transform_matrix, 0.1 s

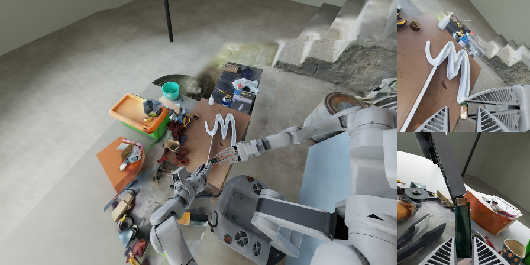R 407 -25 192, 73 62 -28, 68 -63 38, 20. L 437 46 231, -5 -88 -48, -68 -33 66, 33. Camera 338 315 1007, 25 -46 -85, -88 -47 0
right matrix: -0.058 0.677 0.734 0.407 0.465 -0.633 0.620 -0.025 0.884 0.377 -0.278 0.192; gripper: 0.020
left matrix: 0.735 -0.676 -0.046 0.437 -0.355 -0.327 -0.876 0.046 0.577 0.661 -0.480 0.231; gripper: 0.033

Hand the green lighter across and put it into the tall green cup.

right gripper: 0.013
left matrix: 0.734 -0.678 -0.048 0.437 -0.355 -0.322 -0.878 0.039 0.579 0.661 -0.477 0.229; gripper: 0.035
